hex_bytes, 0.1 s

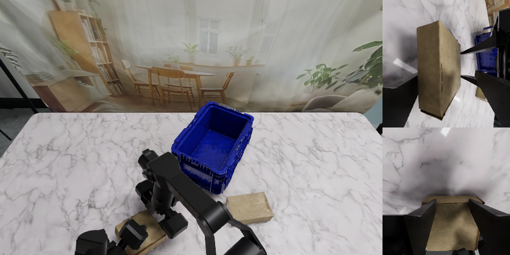R -104 668 244, -21 96 -19, 65 0 -76, 52. L -154 649 183, 31 65 69, 53 -72 44, 79. Camera 707, 0 73 69, 100 0 0

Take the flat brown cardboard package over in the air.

7F78008018008008006567F88288008047F780135E
